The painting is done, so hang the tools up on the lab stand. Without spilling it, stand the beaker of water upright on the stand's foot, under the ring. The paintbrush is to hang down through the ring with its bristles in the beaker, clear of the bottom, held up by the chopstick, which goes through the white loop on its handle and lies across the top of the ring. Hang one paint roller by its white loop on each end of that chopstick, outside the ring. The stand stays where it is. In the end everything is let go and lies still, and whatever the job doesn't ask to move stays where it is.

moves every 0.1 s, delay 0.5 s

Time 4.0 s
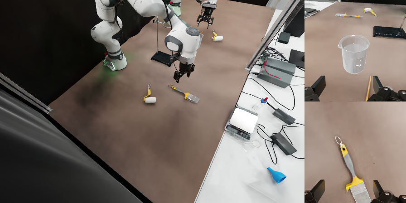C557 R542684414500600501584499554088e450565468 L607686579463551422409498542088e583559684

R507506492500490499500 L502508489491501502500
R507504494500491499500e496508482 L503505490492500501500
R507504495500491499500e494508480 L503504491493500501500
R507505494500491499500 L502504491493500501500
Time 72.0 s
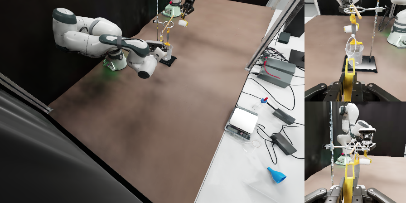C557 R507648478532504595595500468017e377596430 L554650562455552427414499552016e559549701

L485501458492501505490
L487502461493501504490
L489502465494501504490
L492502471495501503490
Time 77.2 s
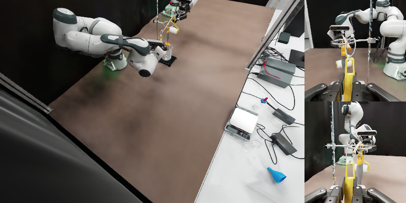C557 R506649482530505595595501470017e378596429 L534645541443517420419500558016e560556680

R504500503 L497509487
R503499501 L498507490
R502498500 L499504494
R501497499 L501501498
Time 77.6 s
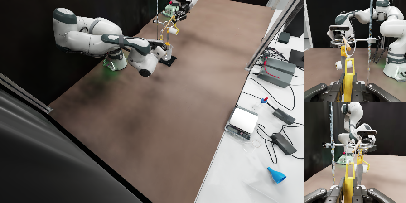C557 R507650483530505595595501470017e378596429 L533646539442517420419500558016e559556679

R501498499 L502498501
L502497503
L501497503
L501497503
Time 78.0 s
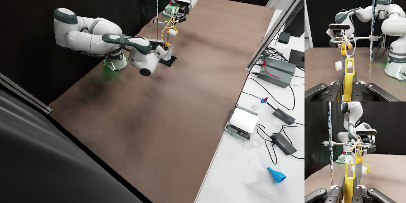C557 R508650484531506595595501469017e379596429 L532648536443518420419500558016e559558676

L501497503
L501497503
L501497503
L501497503
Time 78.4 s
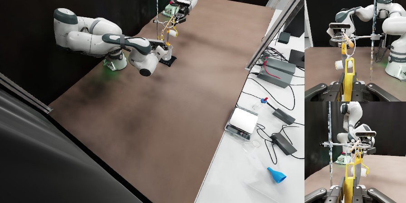C557 R508650484531505595595500469017e379596429 L532649535443518420419500558016e559558675

L501497503
L501498503
L501499504
L500500504
L500501504
L500501503
hold
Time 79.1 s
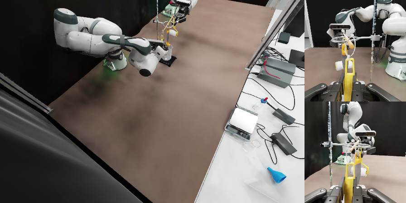C557 R508650484532505595595500468017e379596429 L532648535443518420419500558016e559558675

hold
hold
hold
hold
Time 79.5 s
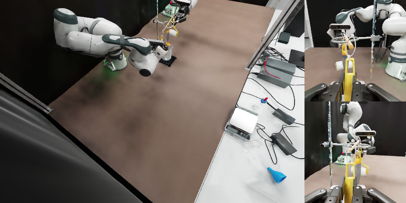C557 R508650484532505595595500468017e379596429 L533648536443518420418500558016e559558676

R503499506499500500490 L496501492498500502490
R506498512498500501490 L493502484496500503490
R508499518 L490504477494500504490
R510500521497501501490 L488508471493501504490
R508504518497501502490 L488515469495501503490
R505508514497501501490 L490520469496501502490
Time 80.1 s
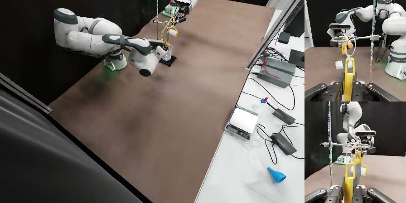C557 R508650484532505595595500468017e379596429 L533648536443518420418500558016e559558676

R503507508 L492519474
R501505504 L493514479
R501504501499500501533 L494510483499501501533
R501503500499500500533 L495506486499500501534
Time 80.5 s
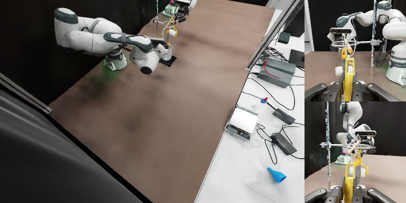C557 R510650488531506595595500469017e380595428 L531646534443512419418500557016e559559674

R501503500499500500533 L495505487499500501534
R501503500499500500522 L495505488499501501524
R501503500499500500509 L495507489499501500511
R501503500 L497507492
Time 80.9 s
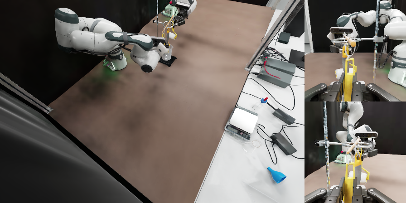C557 R511651491531507595595500468017e381595428 L530650530443510419418500558016e559562669

R501503500 L498506495
R500502500 L499502498
hold
L501497502
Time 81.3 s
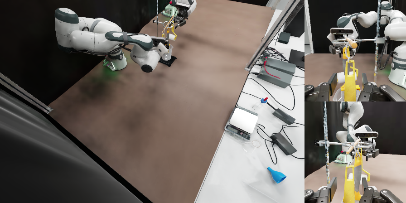C557 R511651491531507595595500468050e381595428 L530650528443509419418500558049e559563668

L501497503
L501497503
R495501485 L508498513502500499500
R490501471501500500500 L516498524503500498500
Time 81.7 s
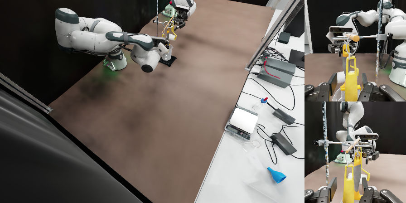C557 R511651491532508595595500468050e381595428 L529652526442509419419500558049e560565665

R489501470 L516498525504500498500
R484497463499499500506 L522496535505500497500
R480495459497498501506 L524494542507501495500
R478494456495497502506 L526493548508501495500
R476486453489497505516 L530483554512501493519
R476479453482497509516 L532474558515501492519
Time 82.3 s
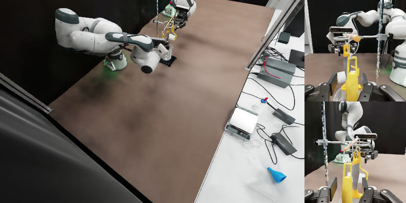C557 R511651488533507594594500467050e381595428 L530652527443509419418500558049e560564666

R477475458477497512528 L530466556516501492532
R477476464475497514515 L528461553515500492520
R480486473478497514517 L521468546512500494519
R483494479482498513505 L517478538510500495509
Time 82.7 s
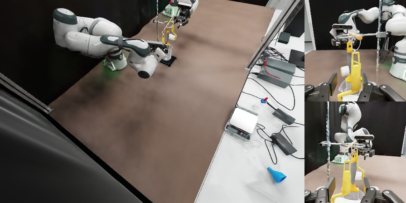C557 R508649477534506594594497466056e377595430 L536651534444515419418502557049e561560672

R486502486488498511505 L511491528508500497506
R488505490492499509500 L508500520506500498500
R489506492495499508500 L506505515505500499500
R489505493496499507500 L506506512504500500500
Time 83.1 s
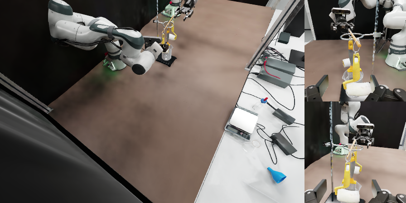C557 R505639464534522591594495466083e373588437 L544642545445530422419502558080e560553687

R489504493497499506500 L506504511504500500500
R489503493497499506500 L506503510504500500500
R491502493497499505500 L505501509503499500500
R495501495498500504500 L504499507
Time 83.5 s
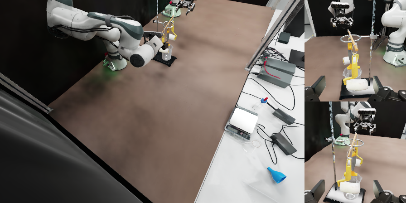C557 R504637462532533589594496467088e374581442 L546637550446535423419502558087e559550696

R498501498 L501498506
L500498504
L500499502
L500500500
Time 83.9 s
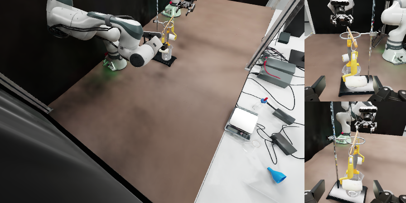C557 R502638461531535589595498468088e374580442 L547638552446537424419500558087e559550696

hold
L500501498
L500501498
L500501498
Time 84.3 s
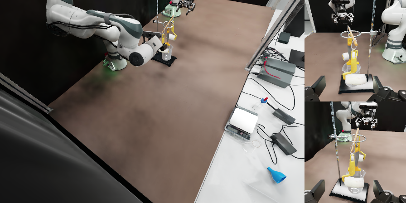C557 R501638460530537588595500468088e374579443 L548638553446538424418500558087e559550698

L500501498
L500501498
L500501498
L500501498
L500501498
L500501498
L500501498
L500501498
L500501498
L500501498
L500501498
L500501498
L500501498
L500501498
L500500498
L500500498
L500499498
L500499498
hold
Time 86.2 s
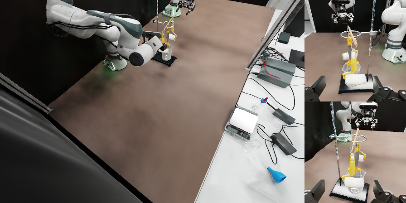C557 R501638460530537588595500468088e374579443 L548638553446538424418500558087e559550698

done
